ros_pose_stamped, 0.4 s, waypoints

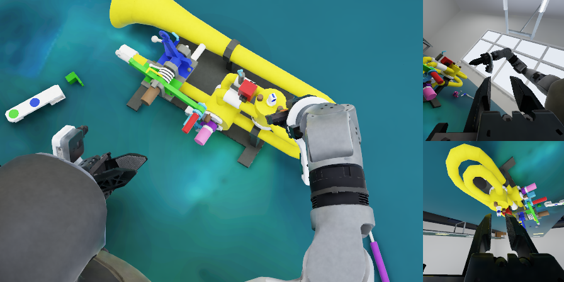R 357 -150 201, 39 36 -85, -66 75 1, 22. L 192 27 200, 42 -75 52, -79 -1 61, 32. Camera 6 -175 949, 33 14 -93, 40 -92 0
right_pose: {position: {x: 0.3569, y: -0.1503, z: 0.2011}, orientation: {x: -0.337, y: 0.901, z: 0.103, w: 0.254}}
right_gripper: {position: 0.0219}
left_pose: {position: {x: 0.1915, y: 0.0274, z: 0.2002}, orientation: {x: 0.485, y: -0.065, z: 0.521, w: 0.699}}
left_gripper: {position: 0.0323}

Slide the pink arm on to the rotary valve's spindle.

right_pose: {position: {x: 0.3151, y: -0.1733, z: 0.1818}, orientation: {x: -0.252, y: 0.930, z: 0.084, w: 0.255}}
right_gripper: {position: 0.0226}
left_pose: {position: {x: 0.1917, y: 0.0272, z: 0.2000}, orientation: {x: 0.486, y: -0.065, z: 0.521, w: 0.699}}
left_gripper: {position: 0.0317}
